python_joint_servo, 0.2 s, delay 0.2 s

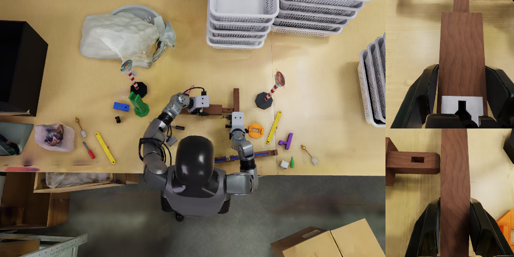R joints -19 -17 2 -29 39 72 -27, 295 -153 35, 71 0 -70, 6 -100 6, 24. L joints -65 25 -46 38 -15 16 -59, 332 -21 37, 3 -74 -67, -100 -5 1, 44. Camera -48 9 1340, 21 2 -98, 10 -100 0
right.servo_j([-0.329, -0.290, 0.037, -0.511, 0.677, 1.260, -0.467])
right.gripper.move(0.024)
left.servo_j([-1.143, 0.433, -0.803, 0.672, -0.265, 0.274, -1.034])
left.gripper.move(0.044)

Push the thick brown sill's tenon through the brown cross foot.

right.servo_j([-0.331, -0.274, 0.049, -0.511, 0.671, 1.262, -0.480])
right.gripper.move(0.000)
left.gripper.move(0.000)
